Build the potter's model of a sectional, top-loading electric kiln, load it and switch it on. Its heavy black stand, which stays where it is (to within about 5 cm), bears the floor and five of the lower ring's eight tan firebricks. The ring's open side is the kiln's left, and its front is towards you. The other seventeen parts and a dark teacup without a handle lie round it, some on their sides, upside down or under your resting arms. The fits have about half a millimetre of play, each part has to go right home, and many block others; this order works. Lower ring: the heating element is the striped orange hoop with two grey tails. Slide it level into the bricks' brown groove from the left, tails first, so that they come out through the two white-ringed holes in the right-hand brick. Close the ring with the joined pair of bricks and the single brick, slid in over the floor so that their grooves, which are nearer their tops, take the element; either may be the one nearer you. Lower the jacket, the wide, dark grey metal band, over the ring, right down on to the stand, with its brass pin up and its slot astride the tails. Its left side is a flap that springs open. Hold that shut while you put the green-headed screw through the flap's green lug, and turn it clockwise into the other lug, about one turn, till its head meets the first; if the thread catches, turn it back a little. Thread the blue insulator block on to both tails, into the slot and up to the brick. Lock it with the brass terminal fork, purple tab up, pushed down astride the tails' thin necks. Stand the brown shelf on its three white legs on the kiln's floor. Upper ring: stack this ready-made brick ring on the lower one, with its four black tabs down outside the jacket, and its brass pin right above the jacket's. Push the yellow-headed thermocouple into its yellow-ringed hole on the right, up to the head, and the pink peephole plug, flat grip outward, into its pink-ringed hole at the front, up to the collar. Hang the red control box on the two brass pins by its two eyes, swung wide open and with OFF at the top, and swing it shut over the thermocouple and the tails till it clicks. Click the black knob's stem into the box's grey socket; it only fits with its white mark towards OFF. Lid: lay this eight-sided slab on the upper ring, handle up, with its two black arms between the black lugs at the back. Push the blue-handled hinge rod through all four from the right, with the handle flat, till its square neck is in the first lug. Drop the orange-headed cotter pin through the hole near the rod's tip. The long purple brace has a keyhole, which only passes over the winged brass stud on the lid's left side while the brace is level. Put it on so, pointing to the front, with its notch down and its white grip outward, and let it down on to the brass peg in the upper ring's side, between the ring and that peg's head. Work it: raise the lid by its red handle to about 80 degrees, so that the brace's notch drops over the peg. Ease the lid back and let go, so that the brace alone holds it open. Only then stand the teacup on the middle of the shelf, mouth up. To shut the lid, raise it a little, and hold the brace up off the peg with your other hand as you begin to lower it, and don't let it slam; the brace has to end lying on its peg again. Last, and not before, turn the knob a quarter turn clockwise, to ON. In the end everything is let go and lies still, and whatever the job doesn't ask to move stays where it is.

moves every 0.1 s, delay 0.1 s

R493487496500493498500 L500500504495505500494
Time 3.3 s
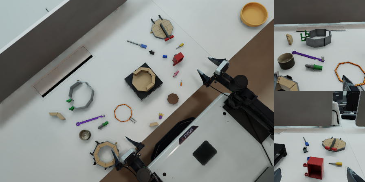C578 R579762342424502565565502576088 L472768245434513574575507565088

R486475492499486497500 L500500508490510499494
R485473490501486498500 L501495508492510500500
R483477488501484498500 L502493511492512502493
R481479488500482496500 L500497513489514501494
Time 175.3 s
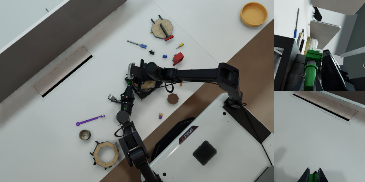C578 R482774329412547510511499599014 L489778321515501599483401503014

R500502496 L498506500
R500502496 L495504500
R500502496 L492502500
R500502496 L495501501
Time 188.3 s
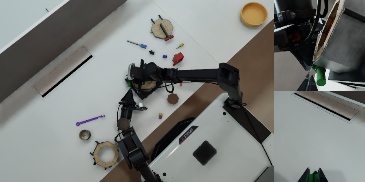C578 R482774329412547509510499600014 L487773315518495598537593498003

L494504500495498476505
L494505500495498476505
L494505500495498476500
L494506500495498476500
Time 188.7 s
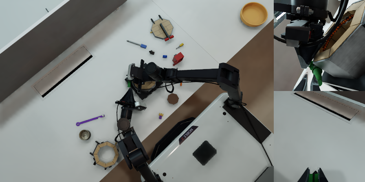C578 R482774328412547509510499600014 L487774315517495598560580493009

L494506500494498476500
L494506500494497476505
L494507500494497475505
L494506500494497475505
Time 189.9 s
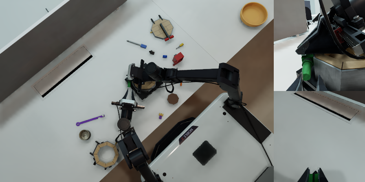C578 R482774328412547509510499600014 L487778314515499599599502485023

L494506500494498476500
L495505500495498476506
L495504500495498476506
L495503500496498484500
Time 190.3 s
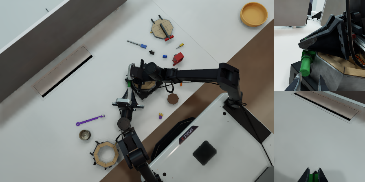C578 R482774328412547509510499600014 L487779315515500599596477485027

L495503500497498493500
L495503500498498498500
L495502500499497499500
L495502500499497499500
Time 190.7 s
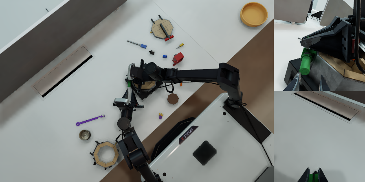C578 R482774328412547509510499600014 L487779314515501599594468486028

L495502500
L495502500
L495502500
L495502500
L496502500
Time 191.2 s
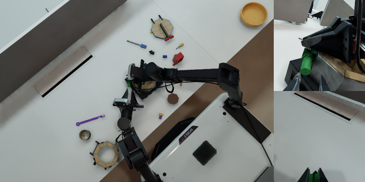C578 R482774328412547509510499600014 L487779315514501599594467487028

L498502500
L498501500
hold
hold
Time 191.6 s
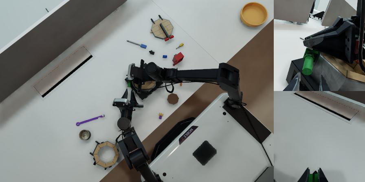C578 R482774328412547509510499600014 L487780315513501599594467488028

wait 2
L498500501499500493500
L498500502499500487500
L497500503498500483500
L497501503498500481500
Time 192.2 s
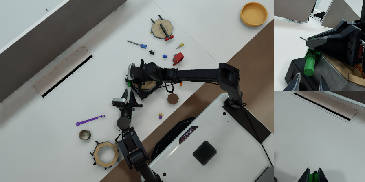C578 R482774328412547509510499600014 L486780315513501599590458489028

L498502505498500481500
L500502507498501481500
L501503508498501483500
L502503509498501484500
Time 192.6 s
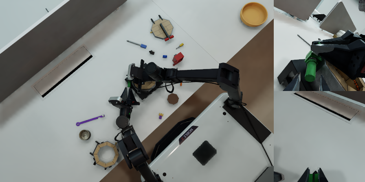C578 R482774328412547509510499600014 L485779317513500599578438490028

L502503508498500487500
L502503507498500488500
L501503507498500487500
L501503507498500488500
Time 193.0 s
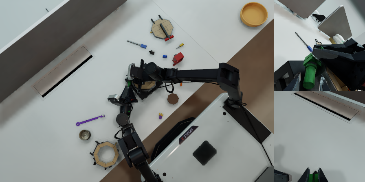C578 R482774328412547509510499600014 L486779320513500599567426492029

L501503504498500493500
L501504502499501497500
L501503501
L502502501
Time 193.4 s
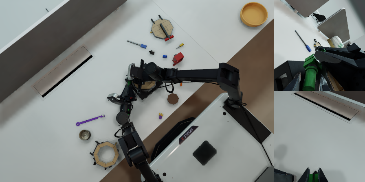C578 R482774328412547509510499600014 L486779321512501599561421493028

L502501501
L502501501
L502502500
L502502500
L502502500
L502502500
L503502500
L503502500
L502502500
L502502500
L502502500
L502502500
L503502500
L503502500
L502502500
L502502500
L502502500
L502502500
L503502500
L503502500
L502502500
L502502500500500500478
L502502500500500500478
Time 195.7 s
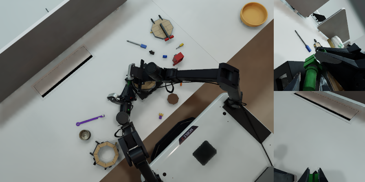C578 R482774328412547509510499600014 L486779321512501599561421493023

L502502500500501500489
L502502500500501500493
L502502500500501500493
L502501500500500500493
L502502500498501477490
L502502500495501453490
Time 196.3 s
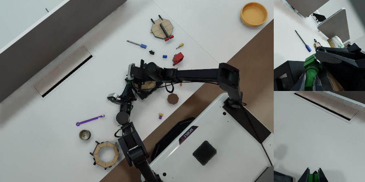C578 R482774328412547509510499600014 L486779321512501599557418493014

L502501500494502439490
L502501500494502436490
L499500501497501458490
L496498503499501481490
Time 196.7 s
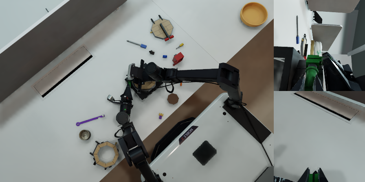C578 R482774328412547509510499600014 L487779321512500599493400501014

L499494504500501495490
L502491504
L504492503
L507494503
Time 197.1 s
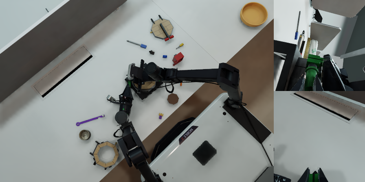C578 R482774329412547509510499599014 L487779321514502599482402504014

L508498503503499501490
L509501502503500501490
L506503502503501501490
L504505502
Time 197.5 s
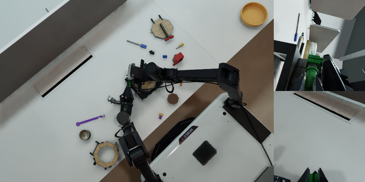C578 R482774329412547510510499599014 L487779321510500599482402502014

L500503502
L497501502
L497497502
L497494502
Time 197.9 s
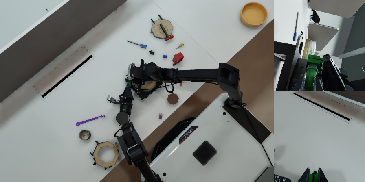C578 R482774329412547510510499599014 L487779321513499599483401501014

L500496502
L504498502
L504498502
L503498502
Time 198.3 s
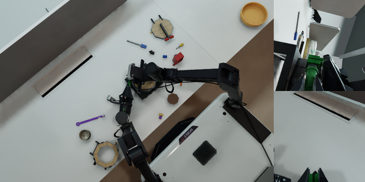C578 R482774329412547510510499599014 L487779321513500599482402502014

L503498502
L503498502
L503498502
L503498502
L503498502
L503498502
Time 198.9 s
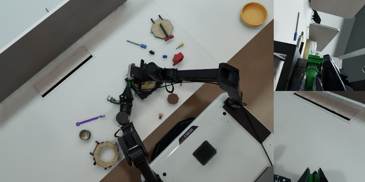C578 R482774329412547510510499599014 L487779321512500599482402502014

L503498502
L501498501501500509490
L498499500502500518490
L500497501502500523490
L501495501502500524490
L503497501502500524490
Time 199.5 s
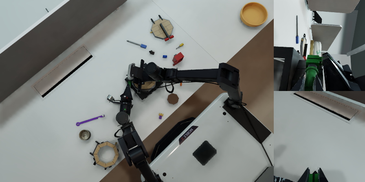C578 R482774329412547510510499599014 L486779321512501599502400500014

L504498501503500524490
L505500501503500524490
L505502500503501524490
L504503500503501524490
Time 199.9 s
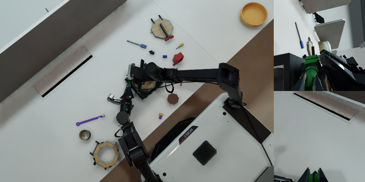C578 R482774329412547510510499599014 L486779321511501599530405497014

L502505500503501524490
L500504500502501524490
L499503500501501524490
L499502501501501524490
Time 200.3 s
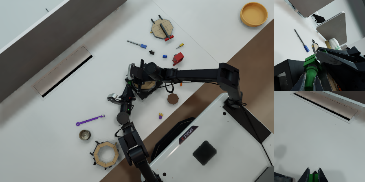C578 R482774329412547510510499599014 L486779321512500599560420493014

L499500501501500523490
L501501500501500523490
L502503500501500523490
L501503500502499538490
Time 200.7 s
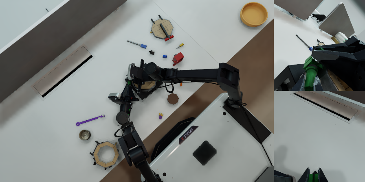C578 R482774329412547510510499599014 L486779321513500599580440490014

L501503500504498552490
L500504501505498561490
L500504501505498563490
L499504500502499541490
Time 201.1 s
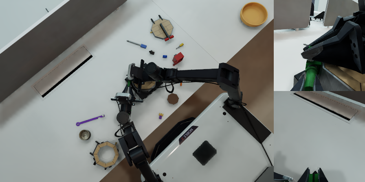C578 R482774329412547510510499599014 L485779322513501599599496487014

L498505500500499518490
L498505500499499504490
L498504500
L498504500
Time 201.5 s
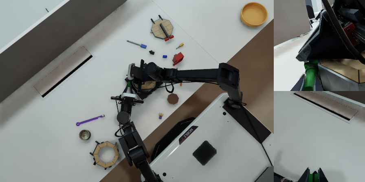C578 R482774329412547510510499599014 L485778322513501599597521487014

L498504500
L498504500
L498504500
L499504501
L499504501
L499504500
L499504500499499500514
L499504500499499500511
L499503499497500478507
L501500499496501456500
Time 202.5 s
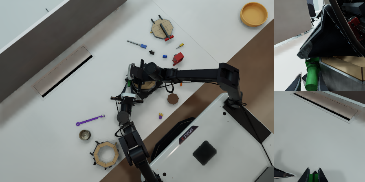C578 R482774329412547510510499599014 L484780322511502599598518489024

L502499499495502442500
L502499499495502438500
L501499499495502437500
L501499499495502437500
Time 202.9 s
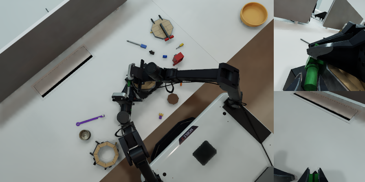C578 R482774329412547510510499599014 L486780322512502599587452490024

L501499499495502437500
L501499499495502437500
L501498499495502437500
L501498499495502438500
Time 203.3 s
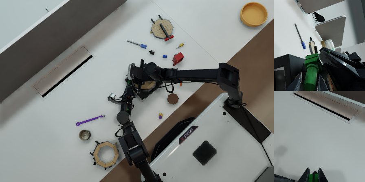C578 R482774329412547510510499599014 L487780322512501599528404497024

L501499499497502460500
L501499499499502482500
L501498499500501495482
L502498499501501499482
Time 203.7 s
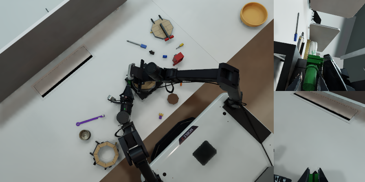C578 R482774329412547510510499599014 L487779321512500599484401502020

L502498499501501500492
L502498499501502500493
L502498499501502500493
L502498499
L502498499503501521490
L502498500505501542490
L502498500506500555490
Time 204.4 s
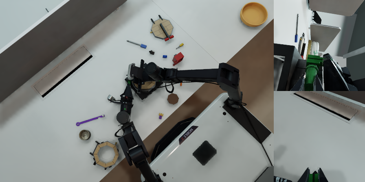C578 R482774329412547510510499599014 L487779321512500599498400500014

L502499500506500558490
L502500500505500559490
L502500500505500559490
L502501499505500559490
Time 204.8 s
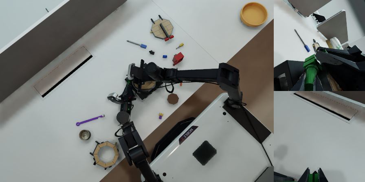C578 R482774329412547510510499599014 L486779322512500599564423493014

L502501499505500559490
L502502500504500559490
L501502500504500558490
L501503499504499558490
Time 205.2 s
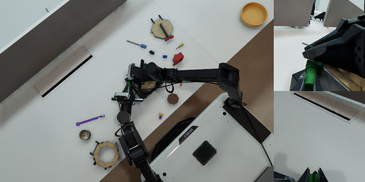C578 R482774329412547510510499599014 L485779322512501599598486488014

L500503499504499558490
L500503500504499558490
L499503500504498558490
L498502500505498558490
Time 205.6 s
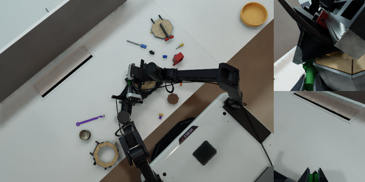C578 R482774329412547510510499599014 L485778323512502599582556489014

L498501500505498559490
L498501500504498539490
L497501500502498519490
L497500500501499507490
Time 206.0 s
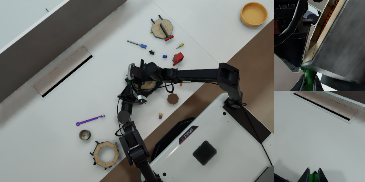C578 R482774329412547510510499599014 L485778323511502599539592494014

L497500500500499503490
L497500499
L497501499
L497500500
